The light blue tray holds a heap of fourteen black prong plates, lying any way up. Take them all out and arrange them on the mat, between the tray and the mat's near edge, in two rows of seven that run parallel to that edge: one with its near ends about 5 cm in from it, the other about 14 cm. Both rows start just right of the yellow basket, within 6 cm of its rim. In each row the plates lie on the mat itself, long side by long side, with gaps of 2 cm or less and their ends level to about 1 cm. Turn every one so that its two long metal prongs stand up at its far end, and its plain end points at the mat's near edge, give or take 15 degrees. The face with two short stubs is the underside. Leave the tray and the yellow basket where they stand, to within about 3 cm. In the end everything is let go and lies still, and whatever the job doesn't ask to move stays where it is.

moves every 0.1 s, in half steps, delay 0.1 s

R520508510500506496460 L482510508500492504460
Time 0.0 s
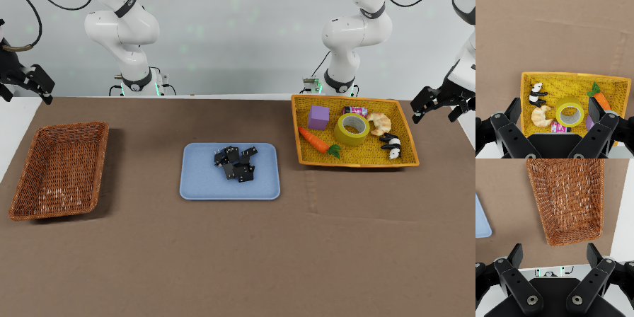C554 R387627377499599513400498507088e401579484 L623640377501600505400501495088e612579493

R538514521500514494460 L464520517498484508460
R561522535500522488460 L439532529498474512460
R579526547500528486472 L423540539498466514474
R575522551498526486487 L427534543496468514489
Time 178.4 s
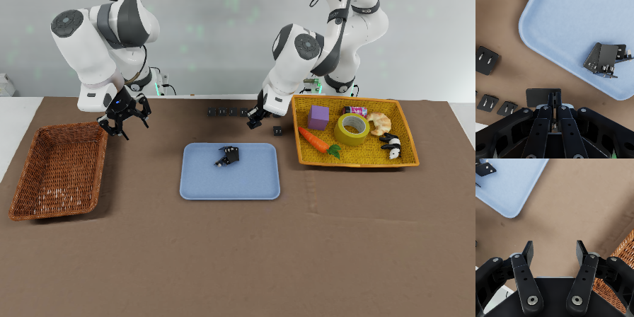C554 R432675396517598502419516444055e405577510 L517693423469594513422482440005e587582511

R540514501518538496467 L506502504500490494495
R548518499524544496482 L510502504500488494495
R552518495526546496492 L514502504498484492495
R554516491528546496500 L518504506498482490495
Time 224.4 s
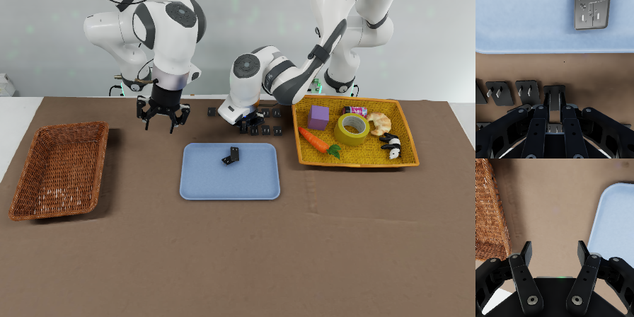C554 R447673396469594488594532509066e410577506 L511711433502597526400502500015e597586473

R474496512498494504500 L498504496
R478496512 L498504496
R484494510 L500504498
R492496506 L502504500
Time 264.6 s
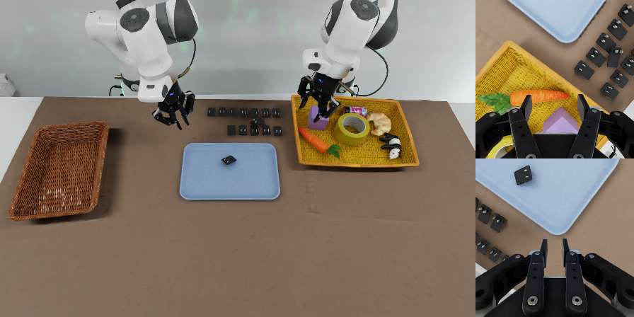C554 R463681410520598499419516443024e415579519 L561680420483599497439492579063e609582532

R432504503508500508500
R440504507508500508500
R446504509508498510500
R446502509508498510500
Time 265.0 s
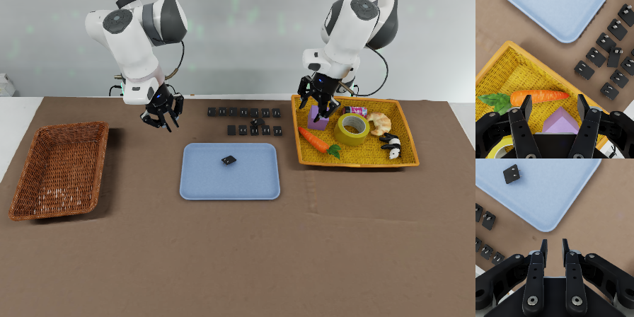C554 R455680406521598499419517443024e415579518 L561680420483599497439492579063e609582532

R450502509508498510500
R452502509508500508500
R454500509508500508500
R456500509508500508500
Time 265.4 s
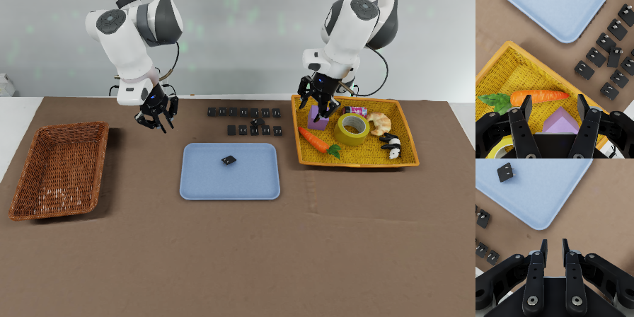C554 R452680405521598499419516443024e415579518 L561680420483599497439492579063e609582532

R456500509510498508500
R462500511510498508500
R466502513510498508500
R472504516510500508500
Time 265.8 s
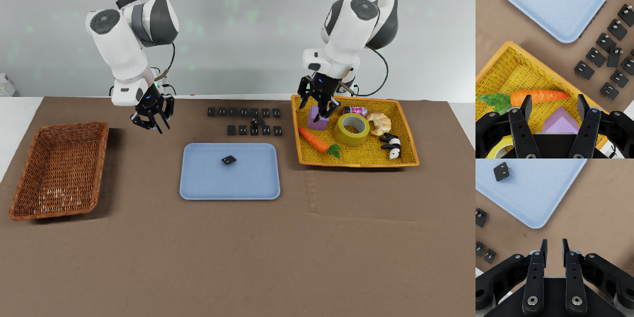C554 R449679404521598499419516443024e414579518 L561680420483599497439492579063e609582532

R474504516510500508500
R474504516510500508500
R474504516508500508500
R480504512508500506500
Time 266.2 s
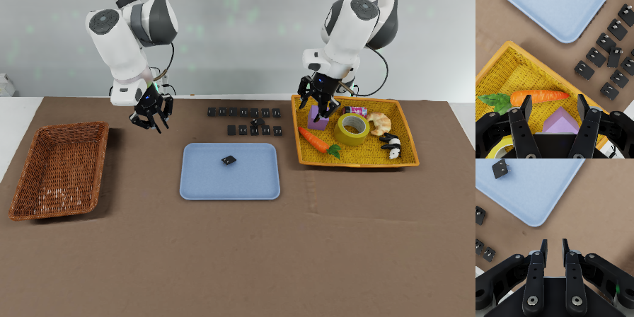C554 R448680404520598500419516443024e414579517 L561680420483599497439492579063e609582532

R488502508504500504500
R494500504
hold
hold
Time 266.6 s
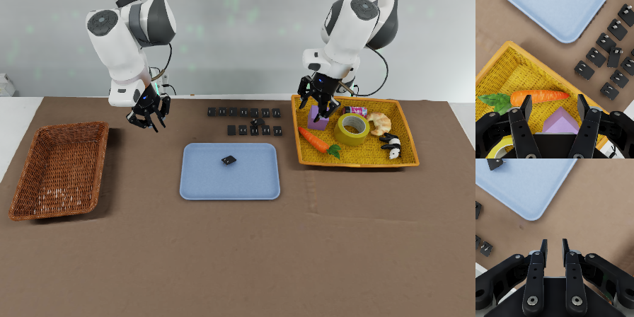C554 R446680406518598502419516443024e415579517 L561680420483599497439492579063e609582532

hold
R518504508498492502509
R534508517496484504509
R561512529494470504509
R581516537490458506500
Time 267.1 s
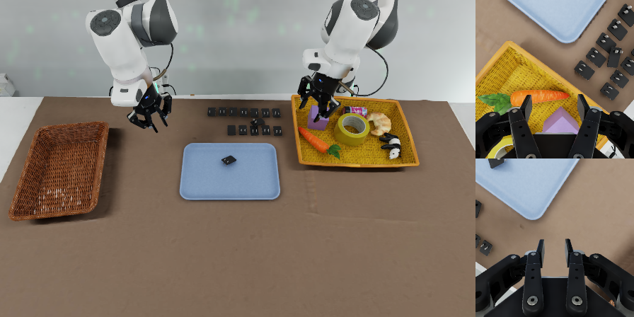C554 R447680407516599503421515440032e415579518 L561680420483599497439492579063e609582532

R567514531490462504500
R567514529488460504500
R569516531486456504500
R558514525488462504500
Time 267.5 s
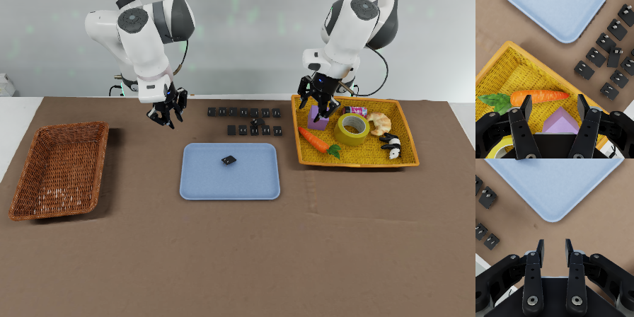C554 R458681412513599504433512427033e415579519 L561680420483599497439492579063e609582532

R565516529488460504500
R571518531488456504500
R560516525488462504500
R568518527488460504500
